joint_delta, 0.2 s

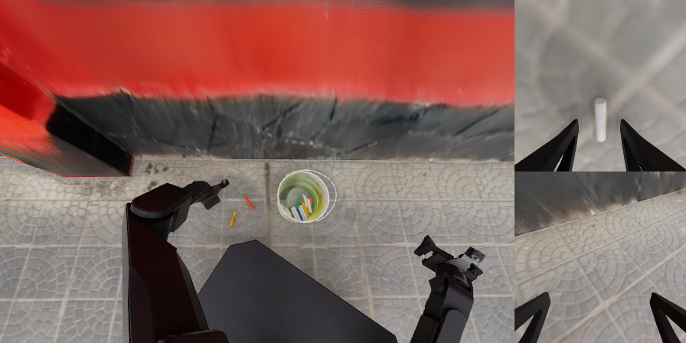R joints -7 9 -1 -85 0 1 35, 614 -281 256, 84 -10 -53, -2 -99 15, 99. L joints 19 -48 -73 40 60 -18 -25, 336 507 15, -1 1 -100, -34 -94 -1, 43. Torso joints 327. Base. Camera 301 253 950, 27 15 -95, 55 -84 2

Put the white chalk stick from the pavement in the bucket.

L501506499489499497502497 B500500500
